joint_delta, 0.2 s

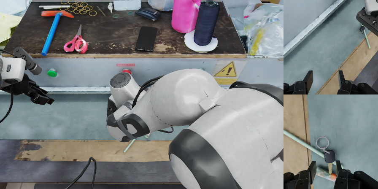R joints 41 20 -8 -128 -11 146 -49, 463 29 65, 7 -13 -99, 100 2 6, 39. L joints 5 -20 17 -140 -23 125 80, 457 348 298, 24 -35 -90, -74 -67 7, 49. Camera -2 7 933, 59 0 -80, 0 -100 0

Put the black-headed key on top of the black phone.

R497504502499501510491499 L501465516465499515560499
